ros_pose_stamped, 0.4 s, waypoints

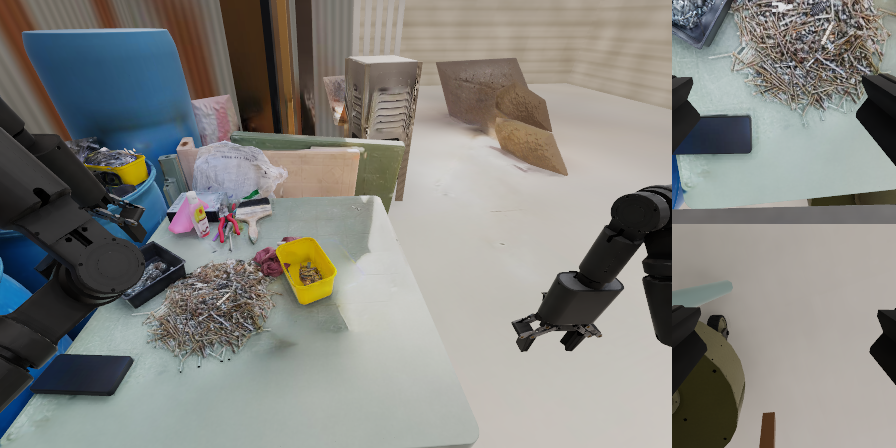R 459 -433 65, 2 -3 -100, -1 -100 3, 78. L 520 386 310, 30 -1 -95, -4 -100 0, 78. Base. Camera 114 0 626, 82 0 -58, 0 -100 0
right_pose: {position: {x: 0.4589, y: -0.4330, z: 0.0651}, orientation: {x: 1.000, y: -0.003, z: 0.009, w: 0.014}}
right_gripper: {position: 0.0776}
left_pose: {position: {x: 0.5196, y: 0.3863, z: 0.3096}, orientation: {x: 0.988, y: -0.018, z: 0.152, w: 0.001}}
left_gripper: {position: 0.0776}
base: {forward: 0.0000, left: 0.0000, turn_left: 0.000}

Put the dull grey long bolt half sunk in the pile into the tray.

right_pose: {position: {x: 0.4591, y: -0.4330, z: 0.0653}, orientation: {x: 1.000, y: -0.002, z: 0.010, w: 0.014}}
base: {forward: 0.0152, left: -0.0136, turn_left: -0.030}
